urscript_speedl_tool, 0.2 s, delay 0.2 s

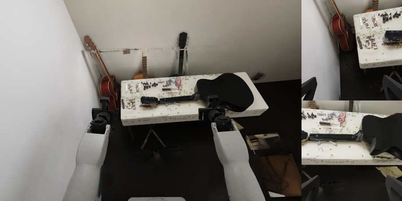R 334 736 441, 5 63 78, 99 -13 4, 89. L -243 737 430, -10 62 77, 99 13 2, 90. Base. Camera 1126, 0 83 56, 100 -1 0

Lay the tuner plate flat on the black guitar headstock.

speedl(in_tool([0.000, 0.000, 0.000, 0.00, 0.00, 0.00]), a=5) # right
rq_move(2) # right
speedl(in_tool([0.000, 0.002, 0.000, 0.00, 0.00, 0.00]), a=5) # left
rq_move(2) # left
set_base([0.049, -0.003, -0.07])
